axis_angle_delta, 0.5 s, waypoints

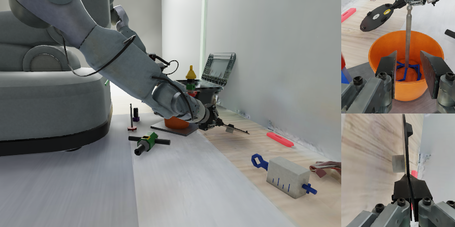R 454 -231 82, 79 43 -44, 39 19 90, 3. L 315 63 171, 29 -88 -38, -95 -31 -1, 26. Camera 107 -903 331, 21 94 -27, 98 -22 0

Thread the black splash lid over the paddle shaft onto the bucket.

right position: -7.2 -0.9 6.7; rotation: 0.18 0.95 -0.25 22.9; gripper: 0.0
left position: -2.9 -5.6 1.7; rotation: 0.22 -0.92 -0.32 20.3; gripper: 3.7
